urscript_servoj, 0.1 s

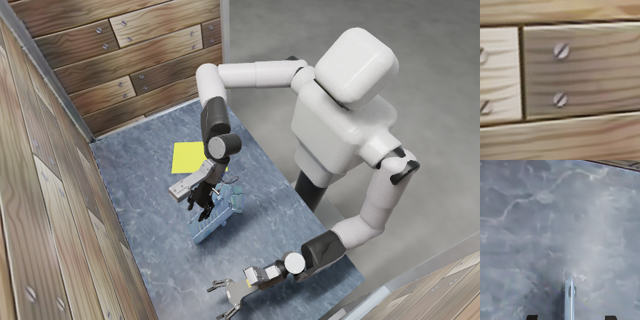R joints 87 30 -82 -100 145 32 -77, 503 -24 245, 50 13 -85, 23 -97 -2, 44. L joints 0 11 3 -102 -12 26 -3, 570 218 136, 95 -14 -27, -14 -99 2, 70. Camera 570 357 1075, -29 -48 -83, -86 51 0
servoj([1.5157, 0.5320, -1.4262, -1.7424, 2.5303, 0.5599, -1.3380]) # right
rq_move(94) # right
servoj([-0.0020, 0.1963, 0.0604, -1.7780, -0.2045, 0.4566, -0.0604]) # left
rq_move(0) # left

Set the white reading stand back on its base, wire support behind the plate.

servoj([1.5363, 0.5118, -1.4717, -1.6889, 2.5459, 0.5706, -1.2961]) # right
rq_move(97) # right
